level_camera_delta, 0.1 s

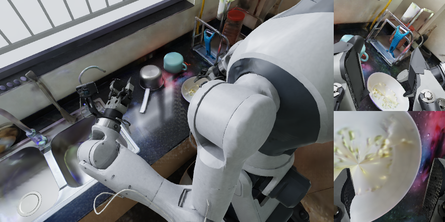R 160 691 592, -54 84 11, -68 -50 53, 65. L -133 473 418, 25 -14 96, 75 -60 -28, 37. Camera 813, 0 84 54, 100 0 0

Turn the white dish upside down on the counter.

R510502500497501499499 L500500500500500500501
